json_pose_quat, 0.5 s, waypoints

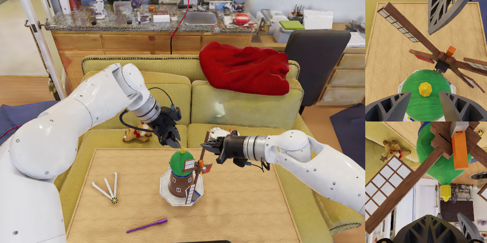R 529 -99 353, 48 77 -43, -85 53 0, 0. L 541 -4 349, -2 -53 -85, -100 3 0, 29. Camera -36 18 979, 73 -5 -68, -5 -100 2
{"right": {"position": [0.529, -0.099, 0.353], "rotation": [0.469, -0.411, 0.738, 0.259], "gripper": 0.000}, "left": {"position": [0.541, -0.004, 0.349], "rotation": [0.198, 0.668, -0.691, 0.193], "gripper": 0.029}}

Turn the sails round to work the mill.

{"right": {"position": [0.534, -0.090, 0.346], "rotation": [0.469, -0.409, 0.739, 0.260]}, "left": {"position": [0.541, -0.004, 0.350]}}
